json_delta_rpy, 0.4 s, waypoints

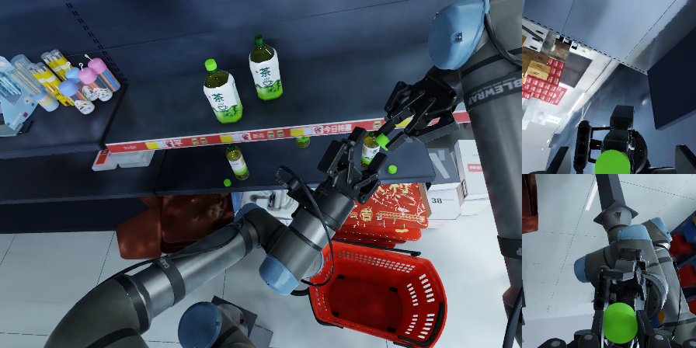R 429 -10 231, -63 54 -56, -72 -67 16, 31. L 422 13 225, 90 -32 31, -12 49 86, 87. Camera 71 0 674, 42 35 -83, 38 -91 -19

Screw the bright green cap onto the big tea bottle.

{"right": {"position": {"x": 13.3, "y": -42.2, "z": 0.8}, "rotation": {"roll": -13.6, "pitch": -24.3, "yaw": 23.4}, "grip": 0.00}, "left": {"rotation": {"roll": 0.0, "pitch": -0.1, "yaw": 0.0}, "grip": 1.00}}
